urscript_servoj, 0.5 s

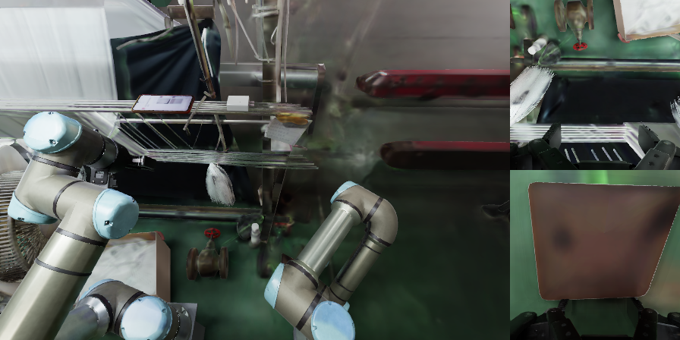R joints 51 -1 136 -226 -85 58, 295 -290 16, 8 6 -100, 99 -11 7, 65. L joints 72 -128 112 -103 -81 -14, 367 315 799, 48 2 -88, 1 100 3, 88. Camera -83 -64 1341, 63 4 -77, 3 -100 -2
servoj([0.8833, -0.0232, 2.3747, -3.9494, -1.4843, 1.0071]) # right
rq_move(66) # right
servoj([1.2590, -2.2263, 1.9581, -1.7890, -1.4176, -0.2429]) # left
rq_move(0) # left

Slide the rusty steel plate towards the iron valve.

servoj([0.9984, -0.0250, 2.3707, -3.9483, -1.4996, 1.0943]) # right
rq_move(64) # right
